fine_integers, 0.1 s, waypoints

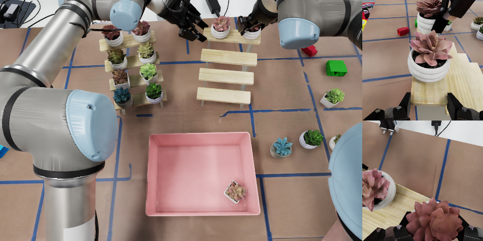R 750 -230 213, 35 10 -93, 26 -97 0, 59. L 778 -81 178, -12 -76 -64, -99 15 0, 51. Camera 165 -18 802, 41 3 -91, -1 -100 -4
75033,-23026,21280,-30101,-3896,-5735,5881,77818,-8116,17808,15472,-18066,7239,5139

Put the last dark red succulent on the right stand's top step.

75692,-22975,20147,-30126,-3882,-5859,7704,77856,-8146,17747,15526,-18056,7252,1132
